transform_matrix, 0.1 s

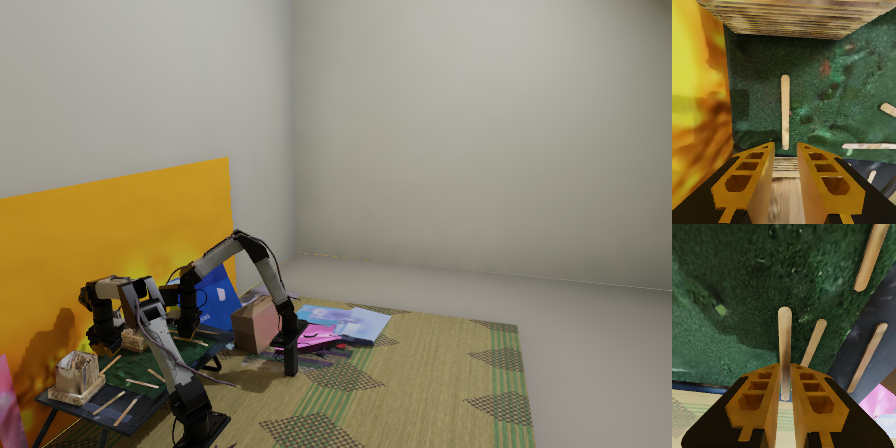R 304 -85 47, 12 -4 -99, 19 -98 6, 8. L 452 141 84, 13 -9 -99, -98 -14 -11, 21. Camera -665 1167 855, 30 -92 -25, -95 -31 0
right matrix: 0.975 0.189 0.118 0.304 0.195 -0.980 -0.042 -0.085 0.108 0.064 -0.992 0.047; gripper: 0.008
left matrix: 0.132 -0.983 0.127 0.452 -0.986 -0.144 -0.087 0.141 0.104 -0.114 -0.988 0.084; gripper: 0.021

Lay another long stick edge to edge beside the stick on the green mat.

right matrix: 0.981 0.138 0.135 0.301 0.143 -0.989 -0.025 -0.048 0.130 0.043 -0.991 0.094; gripper: 0.005
left matrix: 0.132 -0.983 0.127 0.452 -0.986 -0.144 -0.087 0.141 0.104 -0.113 -0.988 0.084; gripper: 0.020
